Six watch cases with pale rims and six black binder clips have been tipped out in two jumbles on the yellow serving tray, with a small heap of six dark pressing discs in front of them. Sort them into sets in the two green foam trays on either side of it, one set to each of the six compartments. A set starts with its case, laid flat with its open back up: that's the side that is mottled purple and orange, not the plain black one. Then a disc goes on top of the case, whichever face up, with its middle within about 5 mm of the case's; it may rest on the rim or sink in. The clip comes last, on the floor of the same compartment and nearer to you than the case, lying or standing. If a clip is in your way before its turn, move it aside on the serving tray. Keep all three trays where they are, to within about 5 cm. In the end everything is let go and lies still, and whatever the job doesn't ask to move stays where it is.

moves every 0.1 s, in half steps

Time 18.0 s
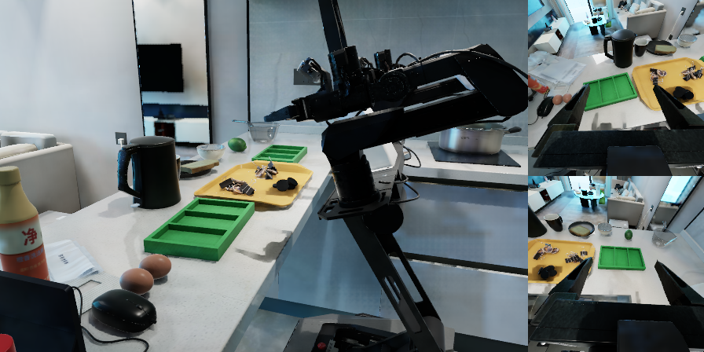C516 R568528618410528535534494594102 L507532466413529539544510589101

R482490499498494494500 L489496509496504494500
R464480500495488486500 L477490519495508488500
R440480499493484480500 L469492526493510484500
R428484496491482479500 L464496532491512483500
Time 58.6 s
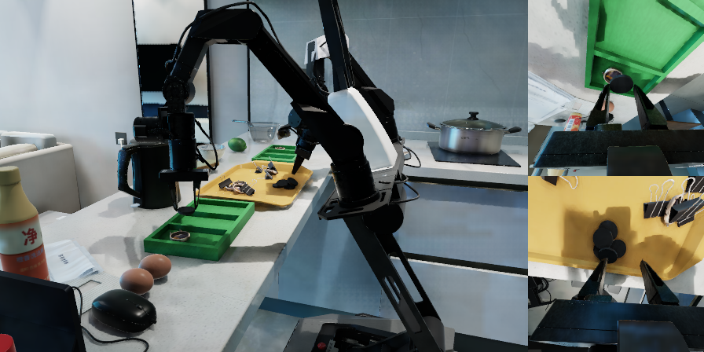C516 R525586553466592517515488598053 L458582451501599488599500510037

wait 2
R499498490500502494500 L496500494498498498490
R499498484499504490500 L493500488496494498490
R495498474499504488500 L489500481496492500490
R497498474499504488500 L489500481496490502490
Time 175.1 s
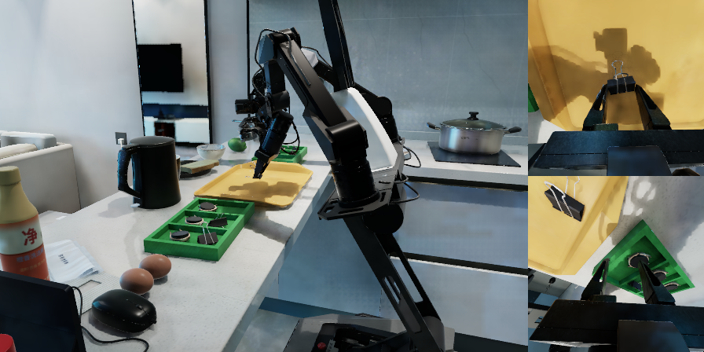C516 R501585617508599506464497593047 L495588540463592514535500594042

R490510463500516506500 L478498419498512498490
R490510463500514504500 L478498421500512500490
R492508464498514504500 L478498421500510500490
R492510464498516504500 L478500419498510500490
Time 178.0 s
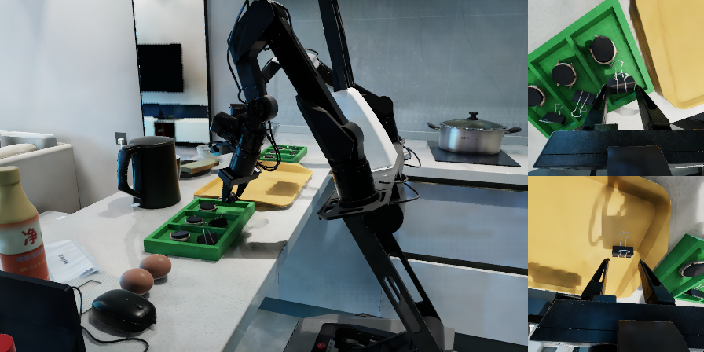C516 R494588592500600500508500600047 L480587484469591526566501575042

hold
hold
hold
R502512500 L500502502498500496490
R504524500498502498500 L502504502494500492490
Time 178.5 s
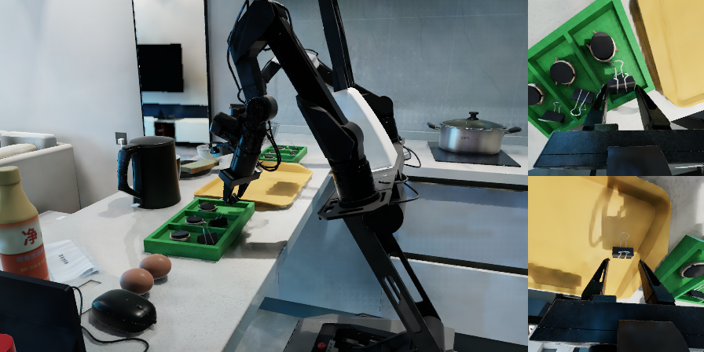C516 R494589592500600500509500600047 L481587483471592525566500575042

R506534502 L502506504493500490490
R506538502 L504510506493500490490
R504534502 L504518506493502490490
R502530504 L504526506495502490490
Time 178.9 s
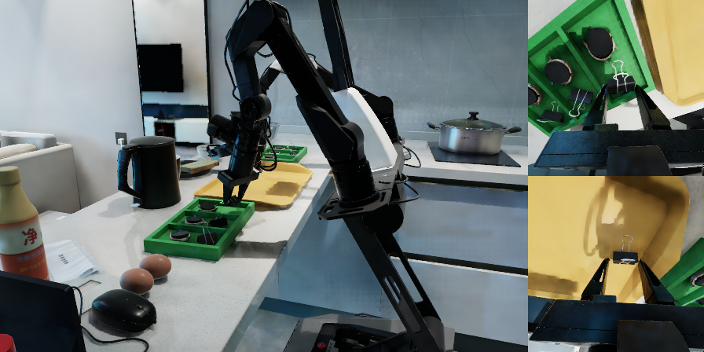C516 R495595591501600500509500600047 L481589484477595521566499575042

R502524506 L504528502496500494490
R502520506 L504526500
R502514504 L502520502
R502510504 L506516500
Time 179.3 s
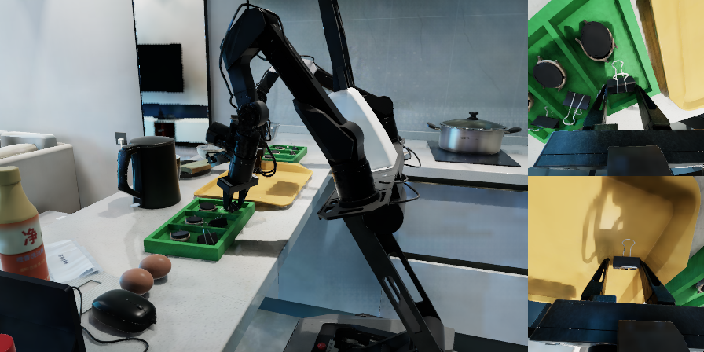C516 R495598591500600500509500600047 L481593484478596520566499575042

R502508506500500498484 L504508500498500498514
R502506506500500498484 L504504500498500498507
R502504506500500498491 L504502500
R504506506500500498491
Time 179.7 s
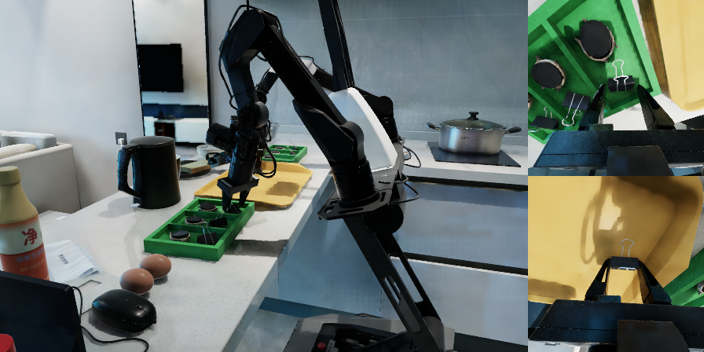C516 R495598591501600500509500600041 L481593484478596520566499575049

R504506506500500498491 L502502502
R502504504
R502504504
R502496502 L500494500
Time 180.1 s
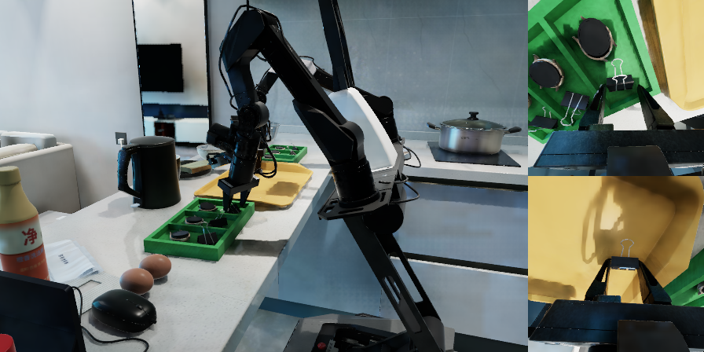C516 R495598591501600499509501600041 L482594484479596520566499575049

R502488504 L500486500
R500474502 L498472502
R500460502 L494462504
R496456498 L494462504
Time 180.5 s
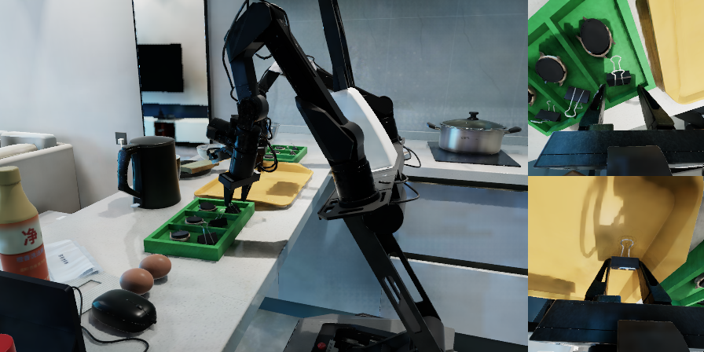C516 R497596592504600500509500600041 L482589483481596519566499575049

R490456497 L494468504
R492470496 L496480502
R494482496 L496490502
R494488494 L498496502
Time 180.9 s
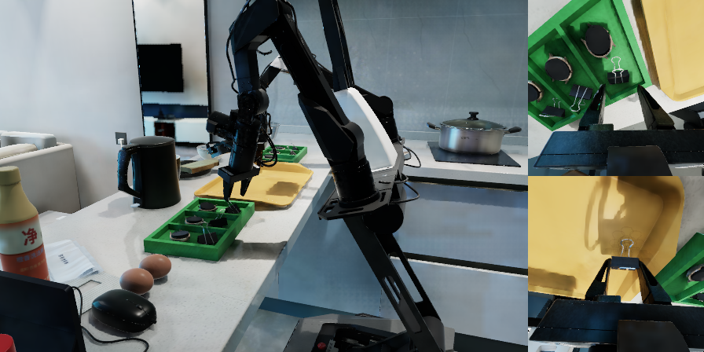C516 R496592592503600500509500600041 L482586484480596519566499575049

R496488494
R496488494 L496498502
R496490496
R496494496
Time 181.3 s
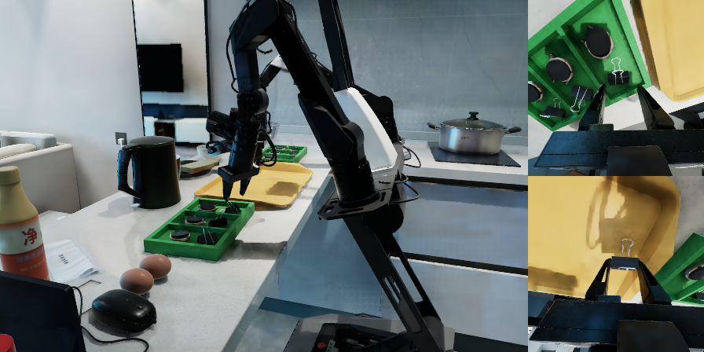C516 R496591592502600500509500600041 L482586484480596519566499575049

hold
hold
R508494508500496502490 L496490494
R515488519500494502490 L495482488
R528480540500490502490 L487468479500500500514
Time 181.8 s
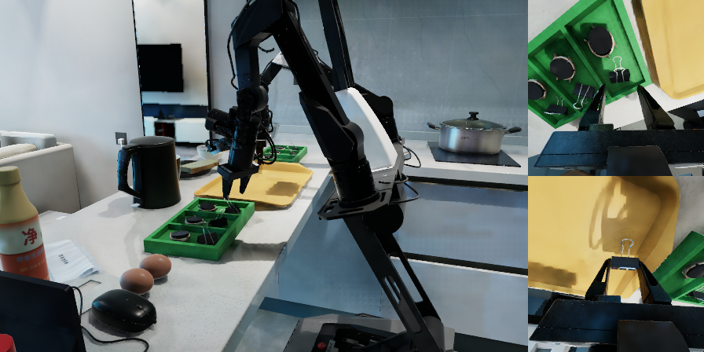C516 R497589593501600500505500600041 L481584482480596519567499575052

R535480556500488502490 L483462473498498500514
R544486566500488500490 L476458469498496502528
R546492567500488500490 L476458467500498500521
R539496554500490500490 L480466469500496500511
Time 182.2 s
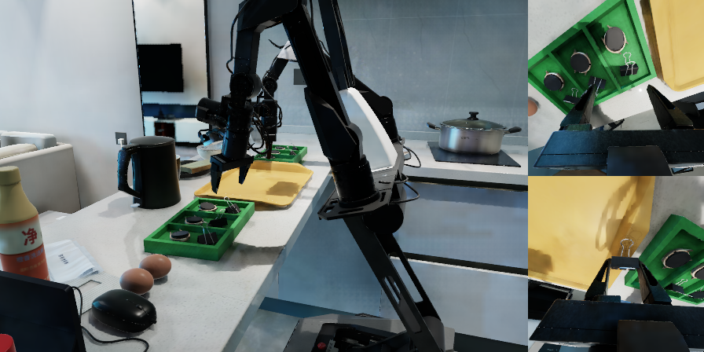C516 R505587604501600500494500600041 L478577477481597518566499575081

R539500554500490500490 L478470465498496502514
R541502556500488502490 L478470463498498500513
R541502556500490500490 L478472465498496500507
R533502548500492500490 L478480469
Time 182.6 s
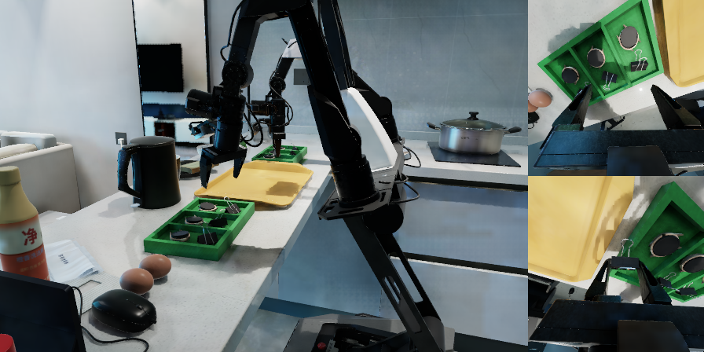C516 R513587614500600501485500599041 L475571470481597516565500576094

R526502539500494502490 L483488473
R522502533500496502490 L487492475
R521502527500496500490 L489494479
R515502521 L491496483
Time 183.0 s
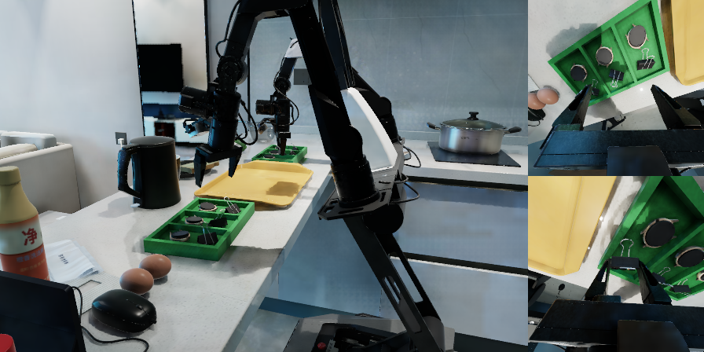C516 R517588619500600501481499598041 L472570466481597516564500577094

R511500519498498500490 L493498486
R509500517 L493500486498498500500
R509500517500498502490 L493500486
R509500517 L493500488
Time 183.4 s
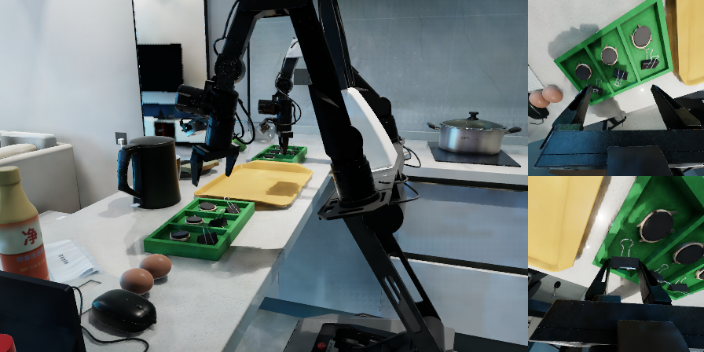C516 R519588622500600500479500598041 L471569464480597515564501577094

R509500517500498502490 L495502486
R505500512 L497502490
R504500506 L498502494
hold
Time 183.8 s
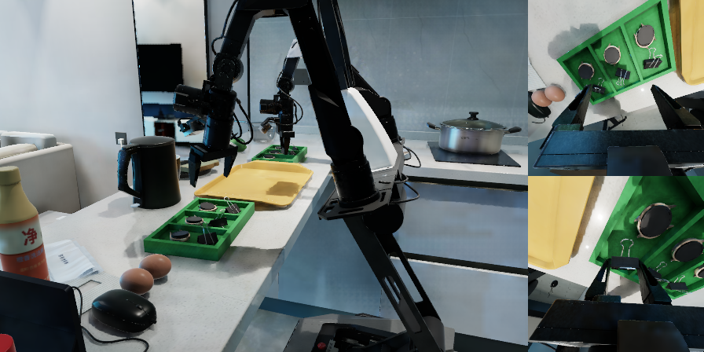C516 R520588623500600501478499598041 L470568463480597515564501577094

L500504498
L502504498
L502504498
hold
hold
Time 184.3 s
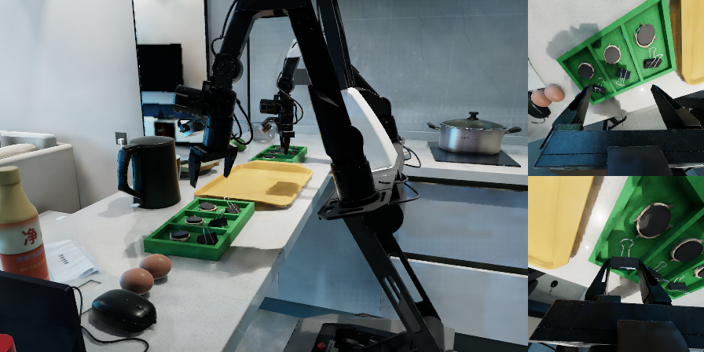C516 R520588624499600500478500598041 L470569463480597515564501577094

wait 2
R502518494
R507534490500498498490
R511540491
R510536497
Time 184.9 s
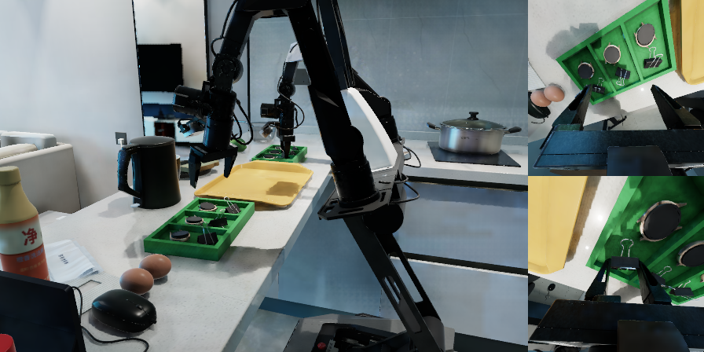C516 R520592623499600500478499598041 L470569463481597515564501577094

R504524496
R502516498
R502510498500500500514
R502506498500500500509
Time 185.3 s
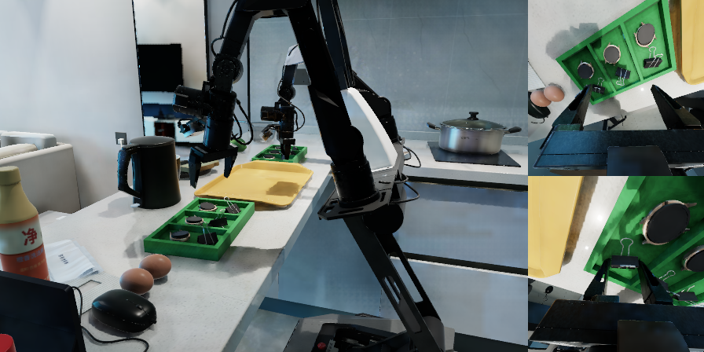C516 R521595623499600500478499598047 L470569463481597515564501577094

R502504496498500498506
R502504498
R502504498
R502502498
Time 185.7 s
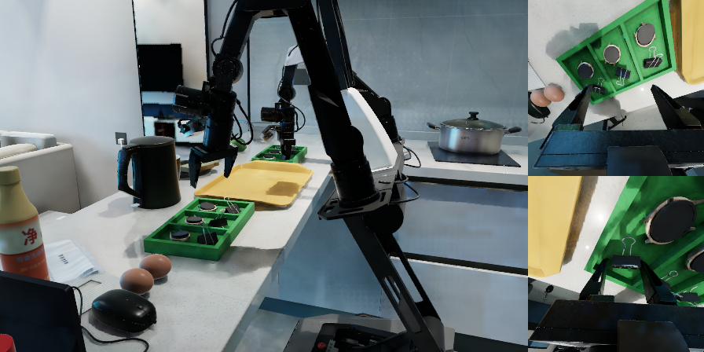C516 R521595623500600500478500598050 L470569463481597515564501577094

R502494498
R500484498
R498472500
R496462502
